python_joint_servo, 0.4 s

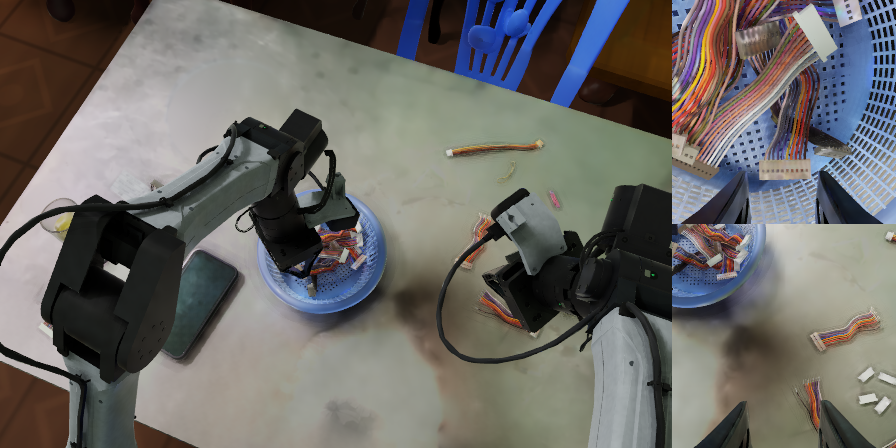R joints -18 69 59 -61 -30 -53, 262 -229 187, 43 38 -82, 65 -76 -2, 36. L joints -26 122 90 -64 13 32, 318 27 43, -19 -17 -97, -82 -51 25, 34. Camera 0 -42 872, 42 2 -91, 4 -100 0
right.servo_j([-0.320, 1.200, 1.028, -1.066, -0.519, -0.928])
right.gripper.move(0.036)
left.servo_j([-0.462, 2.121, 1.571, -1.119, 0.234, 0.561])
left.gripper.move(0.034)

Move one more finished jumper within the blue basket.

left.servo_j([-0.469, 2.129, 1.515, -1.068, 0.237, 0.555])
left.gripper.move(0.035)
